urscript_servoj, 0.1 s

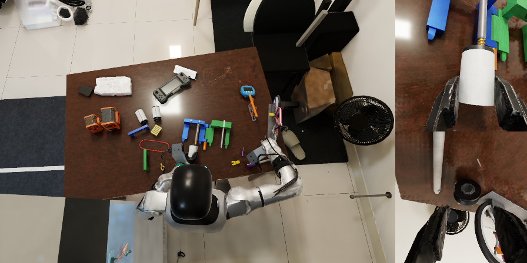R joints -58 -88 73 -2 -22 0 57, 251 -343 58, 16 -33 -93, 90 44 0, 50. L joints 1 24 -26 -42 -65 37 47, 226 29 47, 72 -36 -59, -12 -90 41, 40. Camera 1 -12 1078, 31 2 -95, 1 -100 -1
servoj([-1.0053, -1.5291, 1.2662, -0.0318, -0.3835, -0.0055, 1.0016]) # right
rq_move(91) # right
servoj([0.0137, 0.4199, -0.4565, -0.7287, -1.1298, 0.6380, 0.8248]) # left
rq_move(126) # left

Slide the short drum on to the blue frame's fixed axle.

rq_move(94) # right
servoj([0.0327, 0.4174, -0.4772, -0.7335, -1.1238, 0.6385, 0.8178]) # left
rq_move(255) # left
